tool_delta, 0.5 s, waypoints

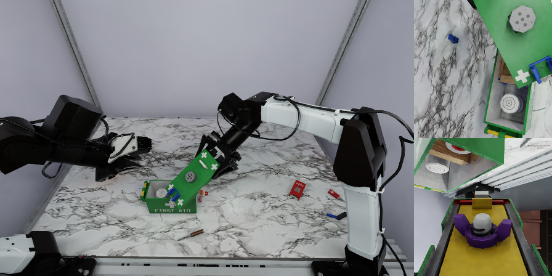R 5 445 401, -70 58 -43, 57 7 -82, 84. L -181 394 364, 56 70 44, 20 40 -89, 20. Camera 643, 1 65 76, 100 -1 0

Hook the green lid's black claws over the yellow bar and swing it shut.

R492506500496495503458 L500497500503500500499
